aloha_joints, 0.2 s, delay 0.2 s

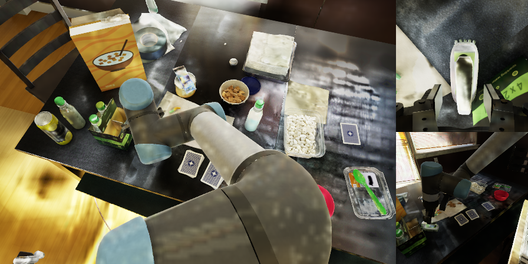R joints -160 -64 108 -148 -88 171, 537 353 103, 22 13 -97, -50 87 0, 42. Camera 134 173 855, 45 0 -89, 0 -100 0
[-2.787, -1.125, 1.885, -2.585, -1.527, 2.982, 0.50]

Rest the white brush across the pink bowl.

[-2.780, -1.070, 1.876, -2.643, -1.532, 3.009, 0.50]
